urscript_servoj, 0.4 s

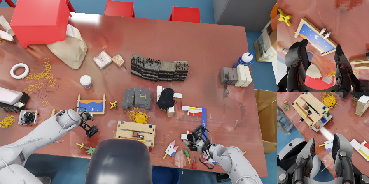R joints -38 8 16 -111 -6 -35 10, 356 -298 252, 44 72 -54, 70 -65 -30, 35. L joints 21 -31 -3 -93 124 -44 7, 466 285 122, 35 -16 -92, -61 71 -35, 50. Camera 58 -50 1396, 44 2 -90, 8 -100 1
servoj([-0.6600, 0.1419, 0.2755, -1.9334, -0.1033, -0.6064, 0.1762]) # right
rq_move(182) # right
servoj([0.3735, -0.5469, -0.0503, -1.6225, 2.1632, -0.7752, 0.1260]) # left
rq_move(148) # left

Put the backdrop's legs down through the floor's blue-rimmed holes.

servoj([-0.6600, 0.1419, 0.2755, -1.9337, -0.1033, -0.6064, 0.1773]) # right
rq_move(181) # right
servoj([0.3058, -0.6395, 0.0995, -1.5488, 2.4491, -0.7246, 0.2045]) # left
